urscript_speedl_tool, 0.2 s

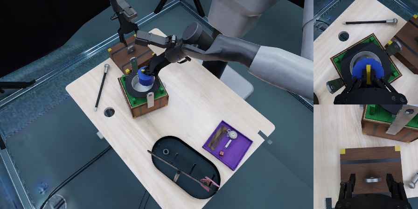R -111 739 693, 28 86 -43, -82 -2 -57, 61. L -40 674 480, -63 77 9, 15 1 99, 8. Camera 879, 0 90 45, 100 0 0

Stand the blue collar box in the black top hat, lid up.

speedl(in_tool([-0.054, 0.009, 0.007, 0.03, -0.02, -0.05]), a=5) # right
rq_move(35) # right
speedl(in_tool([-0.005, -0.007, 0.039, 0.00, 0.00, 0.00]), a=5) # left
rq_move(255) # left
